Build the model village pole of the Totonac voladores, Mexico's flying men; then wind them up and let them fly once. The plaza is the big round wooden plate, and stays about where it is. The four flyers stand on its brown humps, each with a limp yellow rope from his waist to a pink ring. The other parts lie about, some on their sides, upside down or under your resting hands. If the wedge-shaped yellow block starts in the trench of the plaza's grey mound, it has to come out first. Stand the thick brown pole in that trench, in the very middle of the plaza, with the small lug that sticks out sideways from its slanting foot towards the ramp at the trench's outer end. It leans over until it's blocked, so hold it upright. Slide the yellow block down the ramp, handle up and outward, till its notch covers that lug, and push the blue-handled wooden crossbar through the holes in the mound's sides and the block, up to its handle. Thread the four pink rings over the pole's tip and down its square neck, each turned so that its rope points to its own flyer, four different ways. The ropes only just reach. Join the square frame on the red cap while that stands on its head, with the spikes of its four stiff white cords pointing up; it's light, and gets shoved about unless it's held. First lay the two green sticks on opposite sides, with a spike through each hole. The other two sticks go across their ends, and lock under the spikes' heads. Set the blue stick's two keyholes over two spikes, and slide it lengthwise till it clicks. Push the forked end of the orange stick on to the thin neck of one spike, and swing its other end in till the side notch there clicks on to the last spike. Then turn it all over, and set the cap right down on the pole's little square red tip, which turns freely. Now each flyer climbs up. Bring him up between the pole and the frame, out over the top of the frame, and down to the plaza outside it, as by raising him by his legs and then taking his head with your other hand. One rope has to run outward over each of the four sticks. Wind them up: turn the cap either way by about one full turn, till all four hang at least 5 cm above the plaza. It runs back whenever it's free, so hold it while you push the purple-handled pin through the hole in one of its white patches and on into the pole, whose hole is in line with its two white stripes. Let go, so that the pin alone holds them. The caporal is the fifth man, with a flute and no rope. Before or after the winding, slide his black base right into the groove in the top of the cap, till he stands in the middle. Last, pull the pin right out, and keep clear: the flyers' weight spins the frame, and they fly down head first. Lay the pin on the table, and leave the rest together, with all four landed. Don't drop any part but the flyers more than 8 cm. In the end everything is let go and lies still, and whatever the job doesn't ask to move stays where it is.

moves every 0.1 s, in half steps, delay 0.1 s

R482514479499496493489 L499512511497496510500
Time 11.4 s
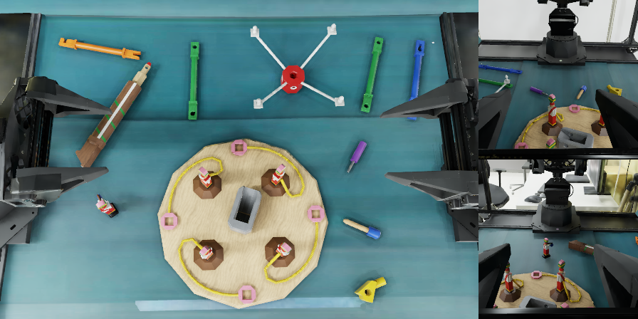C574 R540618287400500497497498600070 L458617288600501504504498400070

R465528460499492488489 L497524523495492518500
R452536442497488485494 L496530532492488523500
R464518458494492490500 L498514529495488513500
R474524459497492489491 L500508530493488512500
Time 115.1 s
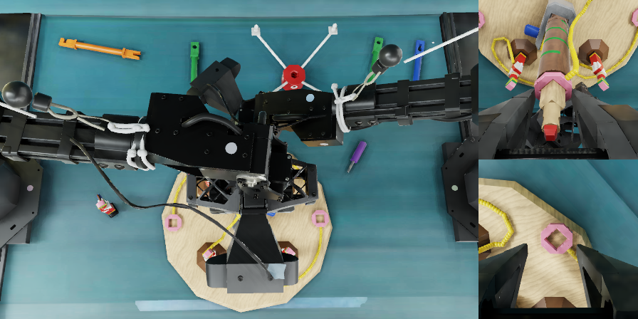C574 R500685306485598510569504572041 L502642274502600501400502497029

R508536502
R511536501498502495500
R512536502498502495500
R513534500498500495500
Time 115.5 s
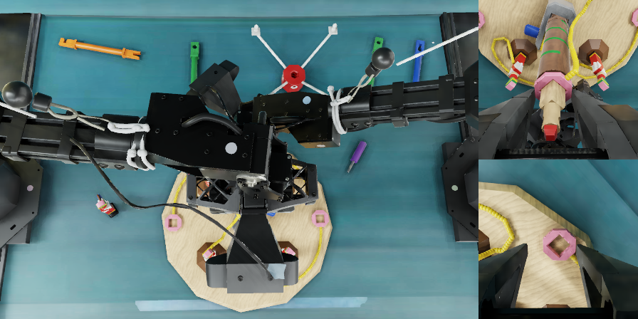C574 R500687306484598510569504572041 L502642274502600501400502497029

R513532500499500493500
R513530500499500493500
R513528500499500493500
R512526502499500493500
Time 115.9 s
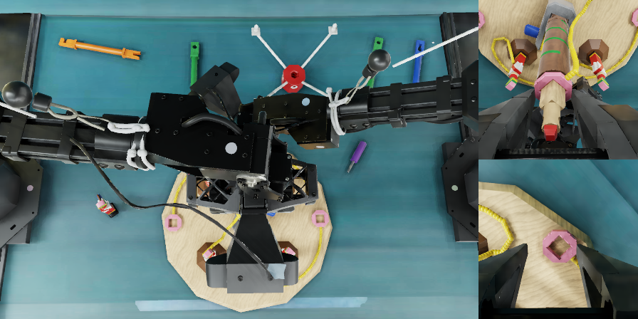C574 R500688306484598510569504572041 L502642274502600501400502497029

R515526501499500493500
R512524502499500493500
R511518501
R508512502
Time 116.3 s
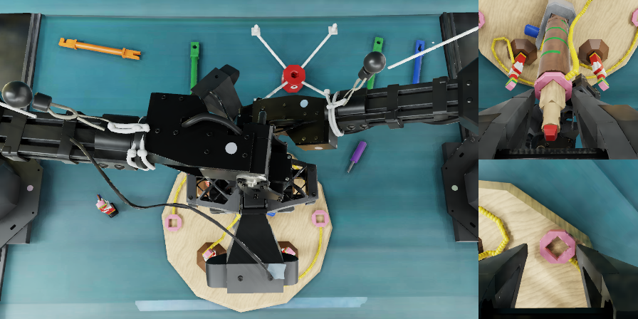C574 R500690306486599509569503572041 L502642274502600501400502497029

R505508503
R504504502
hold
hold
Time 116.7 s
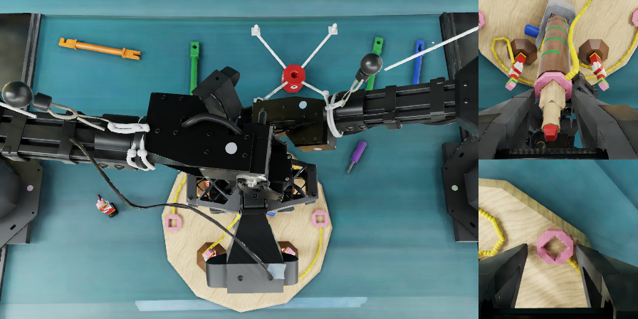C574 R501691306487599509569503572041 L502642274502600501400502497029

L500500500498500499514
L500500500498500499513
L500500500500500500509
hold
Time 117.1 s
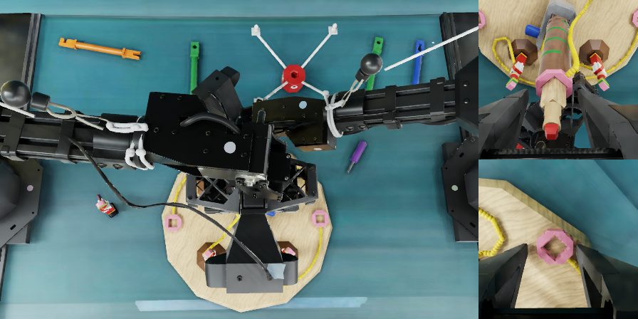C574 R501691306487599509569503572041 L502642274502600501400502497041

hold
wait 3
R499500502500500500481 L500478500
R499500502500500500481 L501452498
R499500502500500500489 L503428499
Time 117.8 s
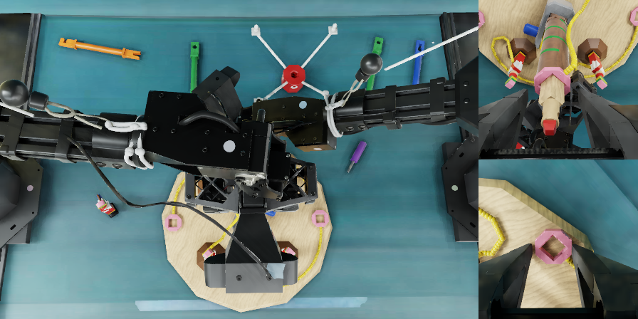C574 R501691306487599509569503572031 L501639274502600501400502497041

R499500502500500500493 L503422499
R499500502500500500493 L504440497
R499476502500500500493 L493454487499506502500
R501452503 L482462474496512503500
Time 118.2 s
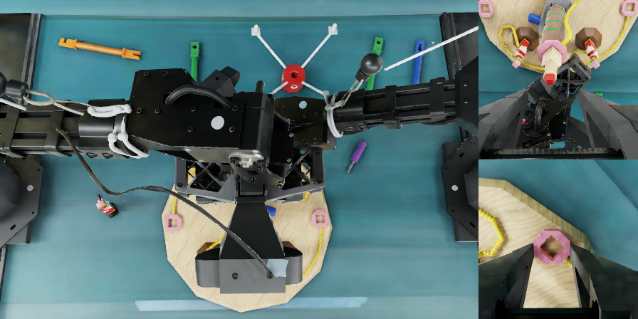C574 R501691306487599509570502572029 L500626274503600501400503497041

R517436507501494503490 L469494461495520504500
R525422509501488507490 L459522446495526502500
R537422511501486507490 L451540439493528501500
R527446505499492506490 L466530454496520500500
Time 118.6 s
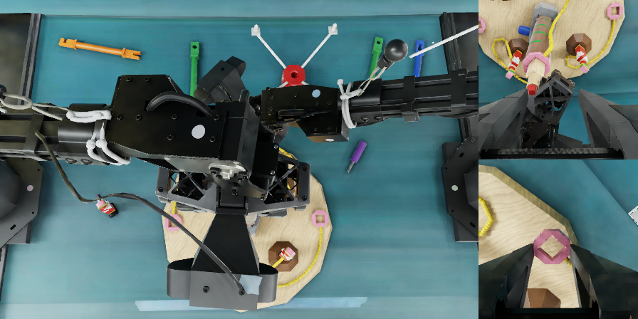C574 R506684308489599509566501575029 L495626269500600498400501507041

R530448503499490506490 L465536463495520502500
R541444500500486504490 L459548466494524503500
R548434499502484505490 L454558464494528503500
R549438485500484504490 L454568475494528503500
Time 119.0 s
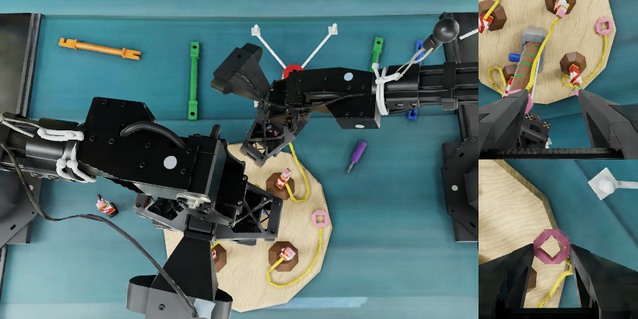C574 R514676310488599508561501579029 L488633264499600495402500520041

R548442469500484504490 L457574488494530503500
R547446459500482504490 L461578501494528503500
R542452443500480504490 L464578512494526503500
R540456435498480504490 L466576520494524503500
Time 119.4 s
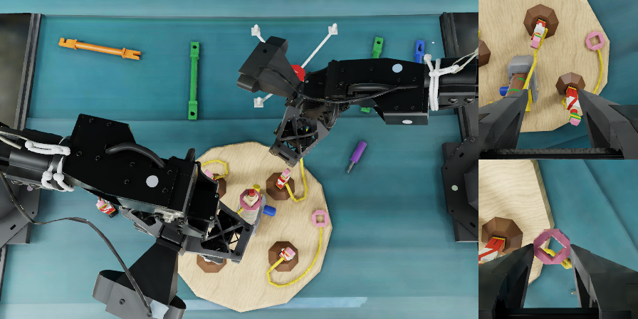C574 R523668307487599507554501584029 L481645262497600492408500539041

R538460430498480504490 L468578526494522503500
R522472451498486504490 L479554518496514503500
R522472451498486504490 L477554517496514503500
R527468446499484502490 L472564519495520504500
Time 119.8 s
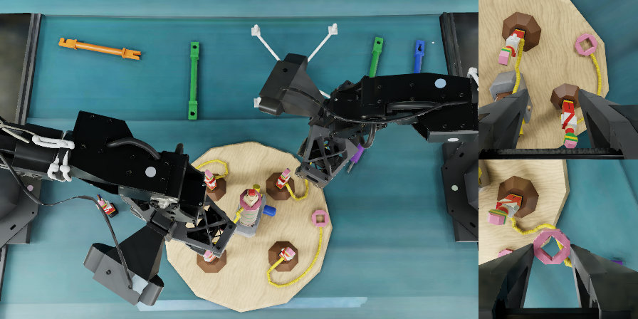C574 R529662298485599505546502589029 L476656266495599490414501550041

R533462434501480503490 L469576524495522504500
R520472450501484503490 L477554517495514504500
R507462454499482502490 L478556515495512504500
R495448454499480502490 L473568517494516506500
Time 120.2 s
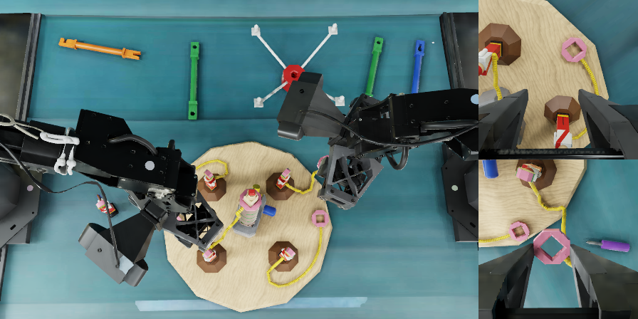C574 R534657290485599504538502593029 L472666270493599489420502561041

R488436450498478504490 L472570519496516507500
R470430454500476504490 L478570515498512508500
R456426465500478504490 L482568508499508506500
R452432472498480504490 L485564506499504506500
